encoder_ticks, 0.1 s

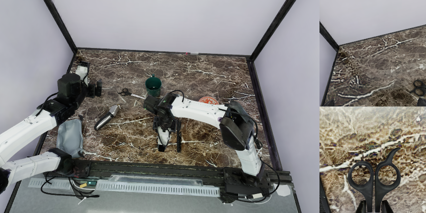R joints 65 125 99 -64 -8 -115, 179 -20 50, -13 6 -99, 8 100 5, 17. L joints -23 62 39 -4 -22 3, 351 321 219, 91 2 -42, -7 -98 -21, 91. Camera -121 -11 866, 48 1 -88, 5 -100 1
2788,3474,3172,1322,1961,741,17,1790,2759,2497,2007,1796,2080,91

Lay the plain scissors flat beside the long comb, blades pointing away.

2793,3517,3149,1340,1954,721,1,1790,2759,2497,2007,1796,2080,91
